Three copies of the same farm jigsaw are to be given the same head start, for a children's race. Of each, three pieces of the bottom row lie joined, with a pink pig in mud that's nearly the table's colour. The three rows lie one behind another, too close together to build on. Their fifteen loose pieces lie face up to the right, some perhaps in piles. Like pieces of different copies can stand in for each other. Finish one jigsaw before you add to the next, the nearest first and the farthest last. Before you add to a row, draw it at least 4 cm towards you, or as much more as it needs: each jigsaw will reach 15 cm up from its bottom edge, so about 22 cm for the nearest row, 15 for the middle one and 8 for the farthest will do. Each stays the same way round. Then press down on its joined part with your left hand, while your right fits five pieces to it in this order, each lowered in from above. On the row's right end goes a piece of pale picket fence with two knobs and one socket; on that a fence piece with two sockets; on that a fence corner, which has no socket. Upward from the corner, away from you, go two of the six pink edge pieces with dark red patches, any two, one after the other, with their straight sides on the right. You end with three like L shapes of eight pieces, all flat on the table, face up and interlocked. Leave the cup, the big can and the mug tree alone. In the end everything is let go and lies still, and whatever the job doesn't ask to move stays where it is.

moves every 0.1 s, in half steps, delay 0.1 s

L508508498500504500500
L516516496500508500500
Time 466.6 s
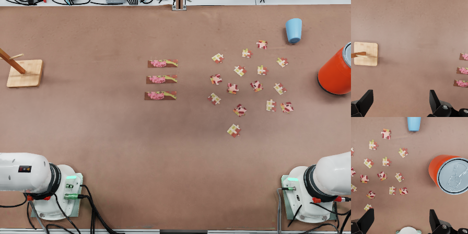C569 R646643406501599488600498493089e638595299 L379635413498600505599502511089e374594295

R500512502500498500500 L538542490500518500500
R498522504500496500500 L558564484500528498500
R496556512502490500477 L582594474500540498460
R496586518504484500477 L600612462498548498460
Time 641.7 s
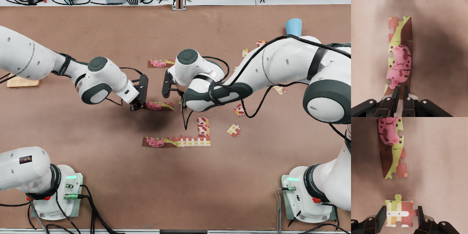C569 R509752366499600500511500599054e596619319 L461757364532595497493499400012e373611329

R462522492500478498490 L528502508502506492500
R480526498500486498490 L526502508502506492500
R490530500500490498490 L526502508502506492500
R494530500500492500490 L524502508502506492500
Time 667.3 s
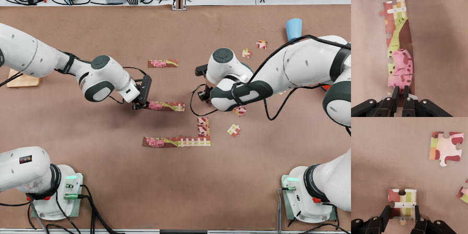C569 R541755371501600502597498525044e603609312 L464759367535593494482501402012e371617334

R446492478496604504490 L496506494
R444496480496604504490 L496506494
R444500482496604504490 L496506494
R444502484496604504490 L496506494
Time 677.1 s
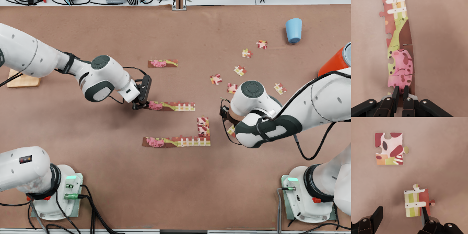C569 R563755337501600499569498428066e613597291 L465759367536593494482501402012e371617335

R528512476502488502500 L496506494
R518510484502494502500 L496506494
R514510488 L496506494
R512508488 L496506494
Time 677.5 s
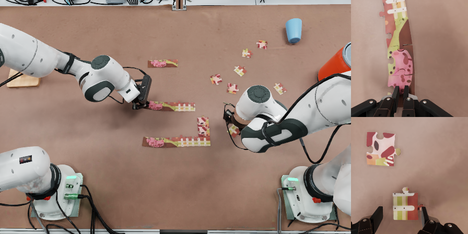C569 R567756335501600499574499433066e615596290 L465759367536593494482501402012e371617335

R512506490 L496506494
R512506490 L496506494
R512504490 L496506494
R512504490 L496506494
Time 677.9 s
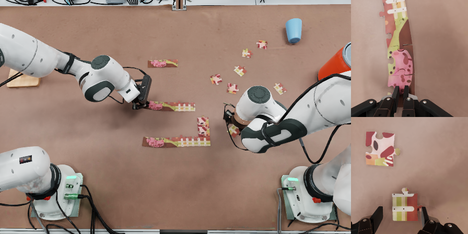C569 R567757335500600499574499433066e614596291 L465759367536593494482501402012e371617335

R510504490 L496506494
R508502492 L496506494
R504498494 L496506494
L496506494
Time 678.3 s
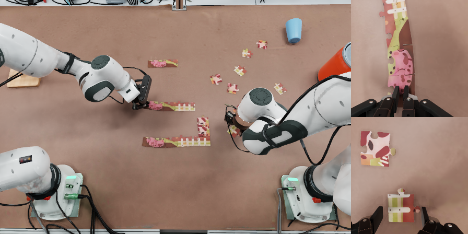C569 R568758333500600500574500433066e614596291 L465759367536593494482501402012e371617335

R498496500 L496506494
R498496500 L496506494
R498496500 L496506494
R498496500 L496506494
R498496500 L496506494
R498496500 L496506494
R498496500 L496506494
R498496500 L496506494
R498496500 L496506494
L496506494
L496506494
L496506494
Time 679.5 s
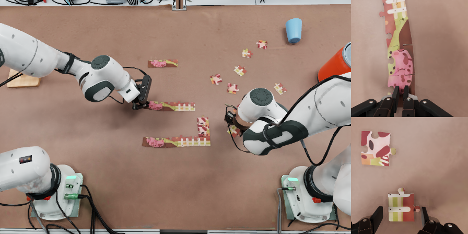C569 R568757333500600500574500433066e615596290 L465759367536593494482501402012e371617335

L496506494
L496506494
R504504498 L496506494
R504508496 L496506494
R504512496 L496506494
R506516498 L496506494
R506518500 L496506494
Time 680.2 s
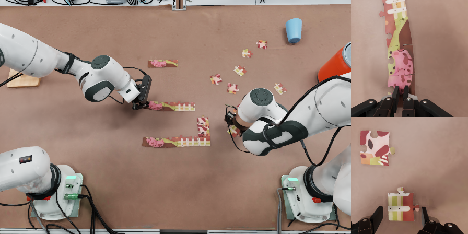C569 R568757333500600500574500432066e615596290 L465759367536593494482501402012e371617335

R504520502 L496506494
R504520504 L496506494
R502520504 L496506494
R502520506 L496506494
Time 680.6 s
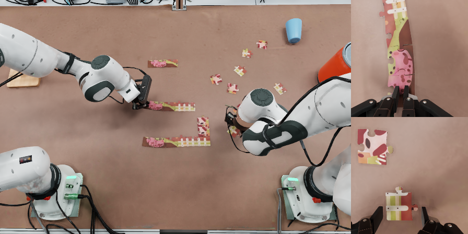C569 R568757332499600499574500432066e615596290 L465759367536593494482501402012e371617335

R502520506 L496506494
R502520506 L496506494
R502520506 L496506494
R502518506 L496506494
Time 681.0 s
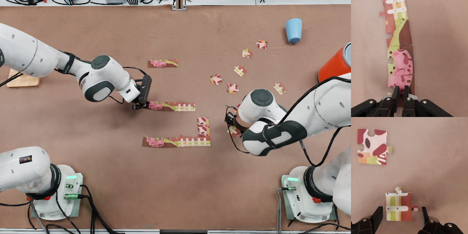C569 R568758332499600499574500433066e614596291 L465759367536593494482501402012e371617335

R500514504 L496506494
R498506504 L496506494
R494500504 L496506494
R492496504 L496506494
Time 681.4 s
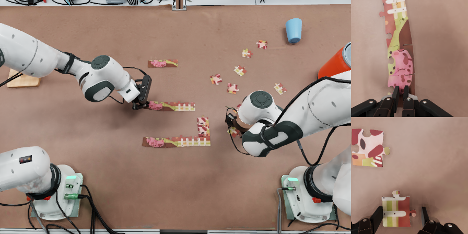C569 R570761332500600500574500433066e612597292 L465759367536593494482501402012e371617335

R494494504 L496506494
R496496502 L496506494
L496506494
L496506494
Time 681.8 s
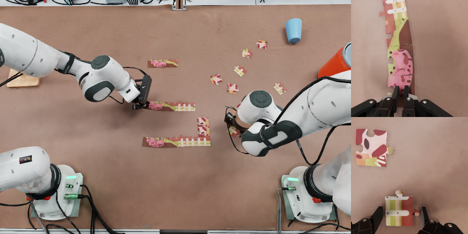C569 R568760333500600500574500433066e612598292 L465759367536593494482501402012e371617335

L496506494
L496506494
L496506494
L496506494
L496506494
L496506494
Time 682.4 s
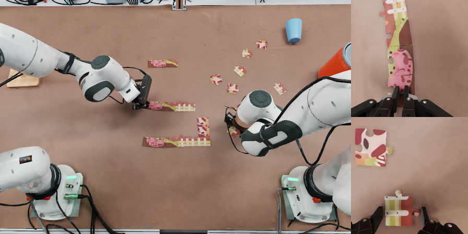C569 R569760333500600500574500433065e612598292 L465759367536593494482501402012e371617335

R500498500500500500477 L496506494
R500498500500500500477 L496506494
R500498500500500500478 L496506494
R502498500500500500489 L496506494
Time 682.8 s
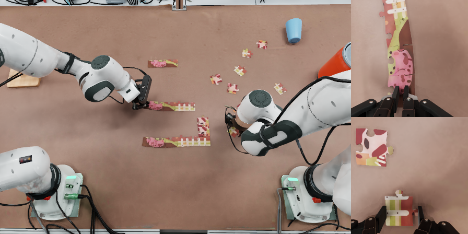C569 R568760333500600500574500433054e612597292 L465759367536593494482501402012e371617335

R502498500500500500489 L496506494
R502498500500500500489 L496506494
L496506494
L496506494
L496506494
L496506494
L496506494
L496506494
L496506494
L496506494
L496506494
L496506494
L496506494
L496506494
L496506494
L496506494
L496506494
L496506494
L496506494
R502494498 L496506494
R502486498 L496506494
R496474502502492500490 L496506494
R492464506502484500490 L496506494
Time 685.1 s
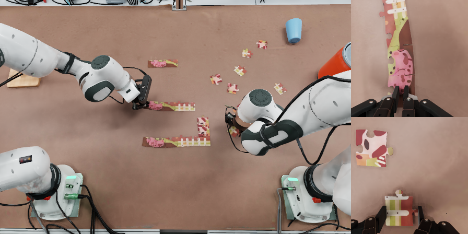C569 R569759333500600499574499433054e613597292 L465759367536593494482501402012e371617335

R480462514502466500490 L496506494
R468464520500448500490 L496506494
R452476534500426500490 L496506494
R440488546502412500490 L496506494
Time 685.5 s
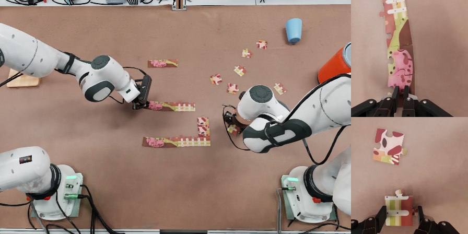C569 R567754335500600499585500448054e617595289 L465759367536593494482501402012e371617335

R434500554502402500490 L496506494
R430510556502398498490 L496506494
R428520558500396496490 L496506494
R424528558500396496490 L496506494
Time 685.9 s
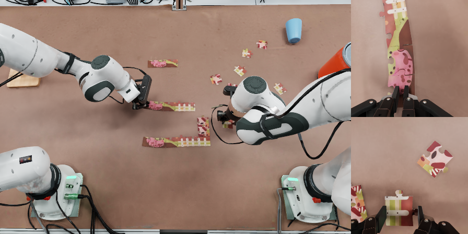C569 R559750341498600500600502496054e616596290 L465759367536593494482501402012e371617335

R422530560500396496490 L496506494
R422532560500394496490 L496506494
R422532558500394496490 L496506494
R420532558500394496490 L496506494
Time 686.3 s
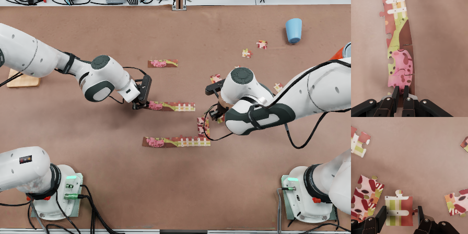C569 R550749349498600500587501549054e611599295 L465759367536593494482501402012e371617335

R420530556500394496490 L496506494
R418530556500394496490 L496506494
R420530554500398498490 L496506494
R420532552498402498490 L496506494
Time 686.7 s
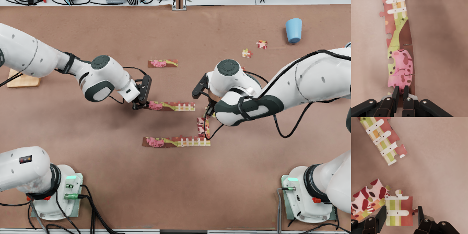C569 R541749356499600501548500588054e607602302 L465759367536593494482501402012e371617335

R430534544498416498490 L496506494
R438534536498430498490 L496506494
R452536524498454498490 L496506494
R462536514498472498490 L496506494
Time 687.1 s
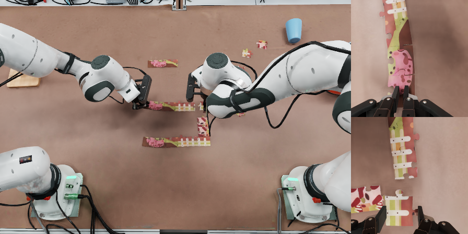C569 R534750363500600501508499600054e604606307 L465759367536593494482501402012e371617335

R470540506498486500490 L496506494
R476542502498492500490 L496506494
R478546502 L496506494
R478548502 L496506494
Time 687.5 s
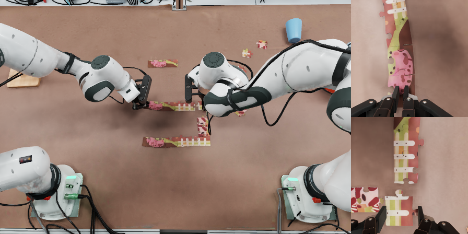C569 R533751363500600500500500600054e603608309 L465759367536593494482501402012e371617335

R476546504 L496506494
R476542504 L496506494
R474538506 L496506494
R476534506 L496506494
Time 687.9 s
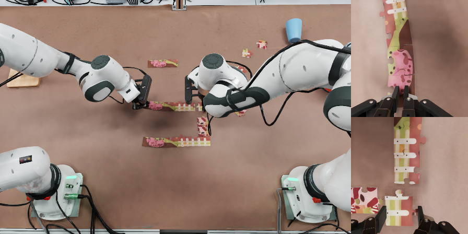C569 R533753363501600500499500600054e602609310 L465759367536593494482501402012e371617335

R476530506 L496506494
R476530504 L496506494
R476530504 L496506494
R478528502 L496506494
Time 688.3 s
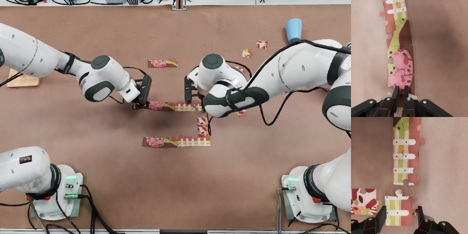C569 R532754364500600500499500600054e602609311 L465759367536593494482501402012e371617335

R484524500 L496506494
R492514500 L496506494
R498504500 L496506494
R500496500 L496506494
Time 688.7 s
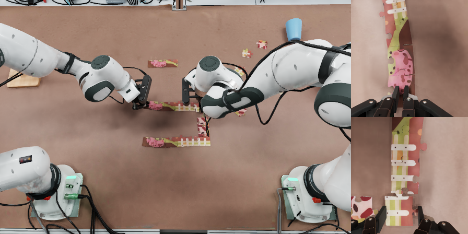C569 R530758364500600499497501600054e600612314 L465759367536593494482501402012e371617335

R502492498 L496506494
R504492498 L496506494
R504492496 L496506494
R506494496 L496506494
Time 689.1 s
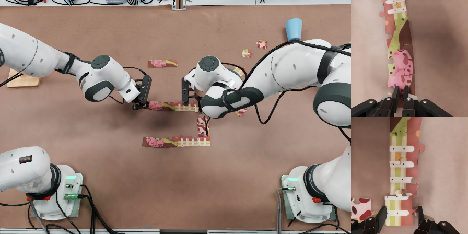C569 R529758364500600500499500600054e600612314 L465759367536593494482501402012e371617335

R506494496 L496506494
R506494498 L496506494
R506494496 L496506494
R506494496 L496506494
R508496496 L496506494
R508500494 L496506494
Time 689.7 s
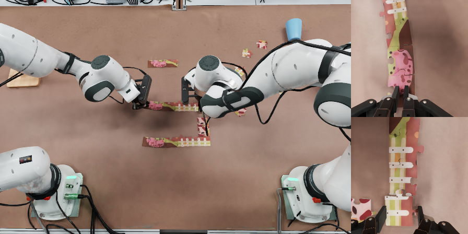C569 R529757365499600500499500600054e600612314 L465759367536593494482501402012e371617335

R508500494 L496506494
R506500496 L496506494
L496506494
L496506494
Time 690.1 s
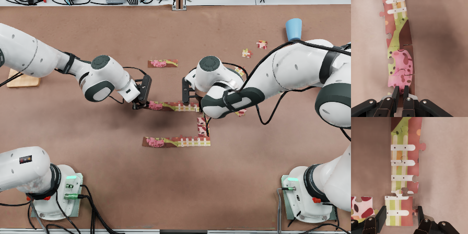C569 R530757364500600500499500600054e600612313 L465759367536593494482501402012e371617335

L496506494
L496506494
L496506494
R498504504 L496506494
R498508506 L496506494
R498510508 L496506494
R498514510 L496506494
R498516510 L496506494
R496518512 L496506494
R496518510 L496506494
R494518508 L496506494
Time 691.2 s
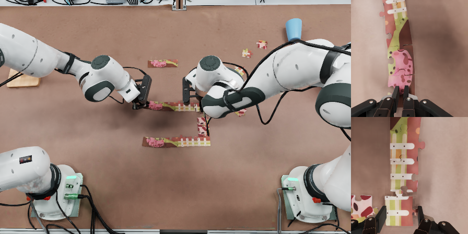C569 R531757364500600500499500600054e600612313 L465759367536593494482501402012e371617335

R494518508 L496506494
R494516508 L496506494
R494516508 L496506494
R492516508 L496506494
R490512510 L496506494
R488506510 L496506494
R490502508 L496506494
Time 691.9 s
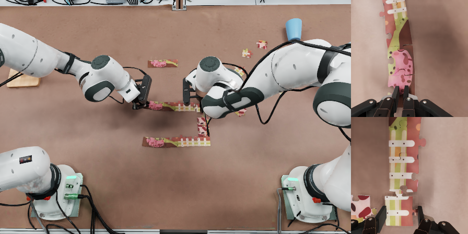C569 R531759364501600499499501600054e600613314 L465759367536593494482501402012e371617335

R492500506 L496506494
R496500502 L496506494
L496506494
L496506494
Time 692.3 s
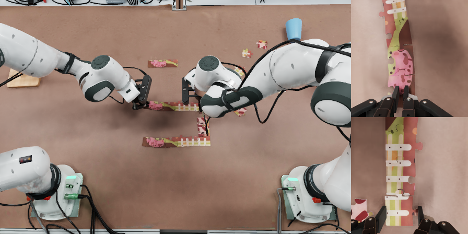C569 R530760365500600500499500600054e599613315 L465759367536593494482501402012e371617335

L496506494
R502502498500500500514 L496506494
R502504498 L496506494
R502504498 L496506494
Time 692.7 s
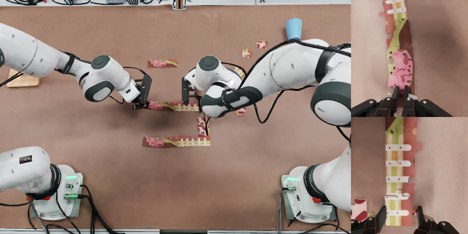C569 R530760366500600500499500600059e599613315 L465759367536593494482501402012e371617335

R502502498500500500495 L496506494
R502502500500500500490 L496506494
R502500502500500500491 L496506494
R502500504 L496506494
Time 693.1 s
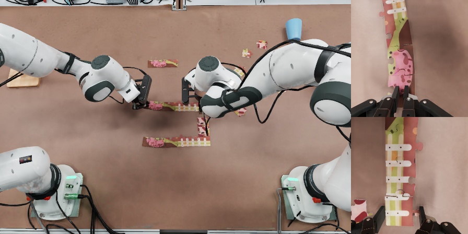C569 R530760365500600500499500600058e599614315 L465759367536593494482501402012e371617335

R502500504 L496506494
R500500506 L496506494
R500500506 L496506494
R500500506 L496506494
R500500508 L496506494
R498500506 L496506494
R498500506 L496506494
L496506494
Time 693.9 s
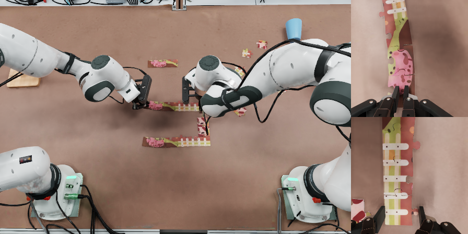C569 R530760366500600500499500600058e599614315 L465759367536593494482501402012e371617335

L496506494
L496506494
L496506494
L496506494
L496506494
L496506494
L496506494
L496506494
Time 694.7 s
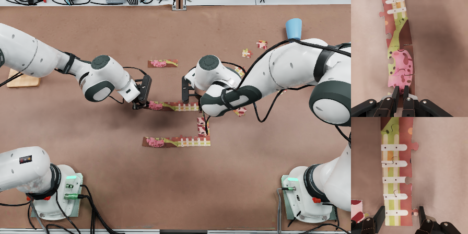C569 R530760367499600500499500600058e599614316 L465759367536593494482501402012e371617335

L496506494
L496506494
R502490498500500498506 L496506494
R502482498500500498506 L496506494
R510468504500502500506 L496506494
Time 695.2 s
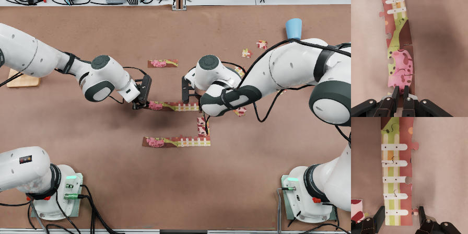C569 R530760367500600500499500600061e599614316 L465759367536593494482501402012e371617335

R520454508 L496506494
R550448522500508500500 L496506494
R574446532500514500500 L496506494
R608456544498520500500 L496506494
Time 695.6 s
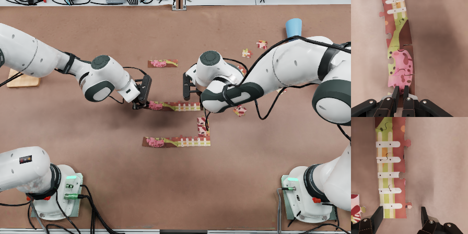C569 R532757371501600500500500600064e601613316 L465759367536593494482501402012e371617335

R632470550498526502500 L496506494
R648480552498528502500 L496506494
R650486552498530504500 L496506494
R630488542500528504500 L496506494
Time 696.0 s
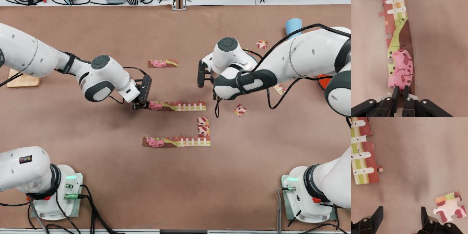C569 R551754383502600500511500599064e608610317 L465759367536593494482501402012e371617335

R610490534500526506500 L496506494
R574498518500520506500 L496506494
R548504504500516506500 L496506494
R522508492502510506500 L496506494
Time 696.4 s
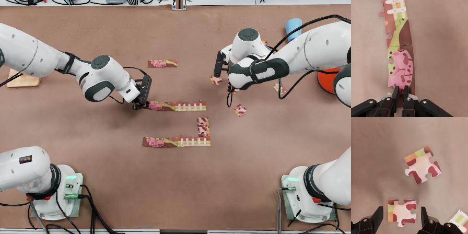C569 R568755391503600499522500597064e614609319 L465759367536593494482501402012e371617335

R506514486502506506500 L496506494
R498514482500504506500 L496506494
R496514484500504506500 L496506494
R496508486500504506500 L496506494
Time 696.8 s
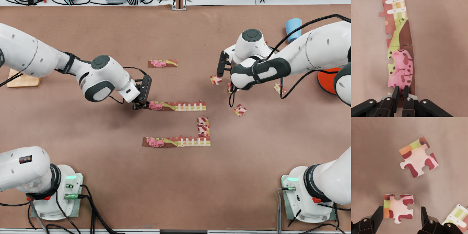C569 R570756391502600499524500597064e615609320 L465759367536593494482501402012e371617335

R494504488500504506500 L496506494
R496502488500504506500 L496506494
R496500490502504506500 L496506494
R496500490502504506500 L496506494
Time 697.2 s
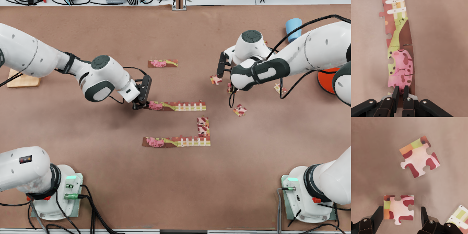C569 R570757391502600499524500597064e614610320 L465759367536593494482501402012e371617335

R498500488 L496506494
R500498490 L496506494
R500494492 L496506494
R500492496 L496506494
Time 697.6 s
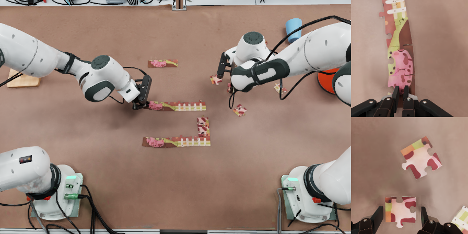C569 R570758390500600500526500597064e614610320 L465759367536593494482501402012e371617335

R500490498 L496506494
R500492498 L496506494
R502494498 L496506494
R502496498 L496506494
